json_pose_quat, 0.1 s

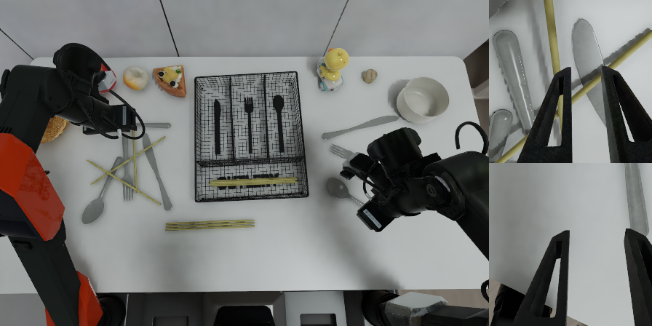R 220 -266 97, 0 0 -100, 63 -78 0, 26. L 417 256 63, 13 -24 -96, 1 -97 25, 14. Camera 147 1 699, 27 -1 -96, -2 -100 1
{"right": {"position": [0.220, -0.266, 0.097], "rotation": [0.002, 0.943, 0.333, 0.000], "gripper": 0.026}, "left": {"position": [0.417, 0.256, 0.063], "rotation": [0.123, 0.990, 0.014, 0.062], "gripper": 0.014}}

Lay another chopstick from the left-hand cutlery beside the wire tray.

{"right": {"position": [0.220, -0.265, 0.097]}, "left": {"position": [0.422, 0.266, 0.062], "rotation": [0.127, 0.989, 0.037, 0.065]}}
